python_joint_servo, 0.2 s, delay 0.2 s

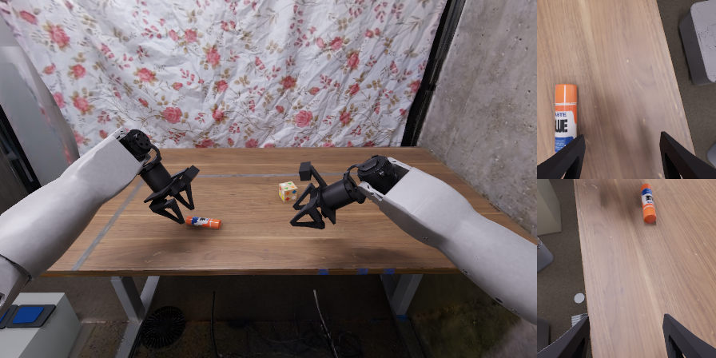R joints -55 -37 52 91 -31 -42 52, 662 -8 137, 17 77 -62, 98 -21 1, 57. L joints 63 44 -51 -67 3 7 98, 699 279 109, -11 -49 -87, -98 21 1, 58. Torso joints -380. Base. Camera 150 59 549, 85 0 -52, 0 -100 0
right.servo_j([-0.968, -0.651, 0.904, 1.593, -0.549, -0.739, 0.905])
right.gripper.move(0.057)
left.servo_j([1.106, 0.763, -0.882, -1.161, 0.055, 0.115, 1.709])
left.gripper.move(0.058)
torso.move(-0.380)
base.move(0.000, 0.000, 0.000)

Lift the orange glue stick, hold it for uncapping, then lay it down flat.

right.gripper.move(0.058)
base.move(0.019, 0.000, 0.000)
